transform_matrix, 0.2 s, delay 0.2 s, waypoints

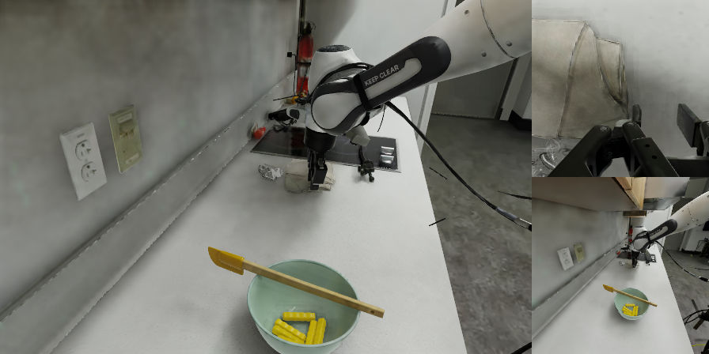R 773 -165 50, 11 -10 -99, -65 74 -15, 35. Camera 370 541 483, 55 -69 -46, -78 -63 2
matrix: -0.751 -0.651 0.106 0.773 -0.660 0.744 -0.103 -0.165 -0.011 -0.148 -0.989 0.050; gripper: 0.035

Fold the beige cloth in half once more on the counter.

matrix: -0.736 -0.668 0.106 0.791 -0.677 0.727 -0.115 -0.179 -0.001 -0.156 -0.988 0.051; gripper: 0.036
